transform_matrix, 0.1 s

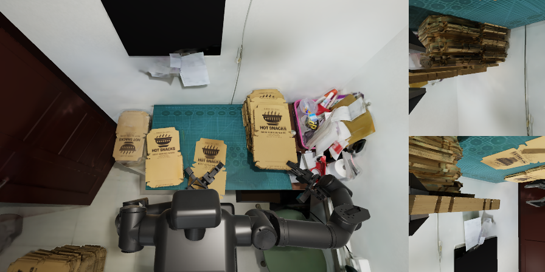R 292 -483 199, 66 75 0, 0 0 100, 21. L 295 -120 163, 70 -71 7, -7 4 100, 47. Camera 65 -36 1237, 36 1 -93, 0 -100 -1
right matrix: -0.753 0.001 0.658 0.292 0.658 -0.004 0.753 -0.483 0.004 1.000 0.003 0.199; gripper: 0.021
left matrix: 0.709 -0.066 0.702 0.295 0.705 0.036 -0.708 -0.120 0.021 0.997 0.072 0.163; gripper: 0.047

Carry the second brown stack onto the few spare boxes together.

right matrix: -0.752 0.009 0.659 0.294 0.659 0.006 0.752 -0.489 0.002 1.000 -0.011 0.199; gripper: 0.000
left matrix: 0.697 -0.056 0.715 0.287 0.717 0.031 -0.697 -0.088 0.017 0.998 0.062 0.153; gripper: 0.042
